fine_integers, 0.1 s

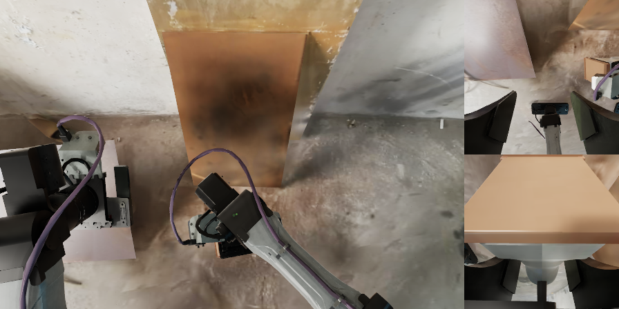R 256 -3 120, 1 7 -100, 98 19 2, 62. L 269 270 314, 49 -1 -87, 0 -100 2, 87. Camera 152 4 921, 34 5 -94, 2 -100 -5
25562,-290,12047,-19735,-23921,-957,6204,26919,26955,31357,30279,125,7840,8700

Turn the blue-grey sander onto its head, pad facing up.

25525,1908,15556,-19486,-22022,-3039,2108,26907,26946,31366,30276,124,7841,8700
